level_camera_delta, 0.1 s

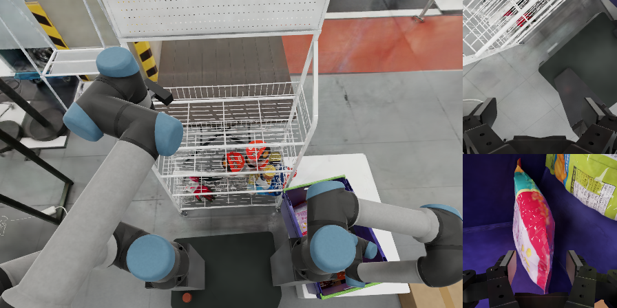R 484 1497 325, -53 68 50, 49 73 -47, 51. L -241 670 416, 0 100 -2, 78 -1 -62, 85. Camera 985, -1 88 47, 100 1 0

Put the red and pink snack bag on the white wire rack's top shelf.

R498483501508501508495 L500500500
